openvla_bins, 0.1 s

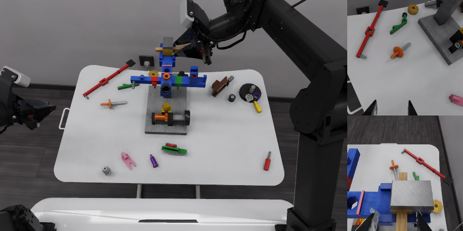R 13 -182 605, -86 24 45, 1 -87 48, 37. L -331 -25 588, 51 -22 83, 83 37 -42, 30. Camera 700, 3 -48 -88

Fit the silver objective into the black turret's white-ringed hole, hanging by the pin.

128 128 128 128 128 128 110 128 128 128 128 128 128 90
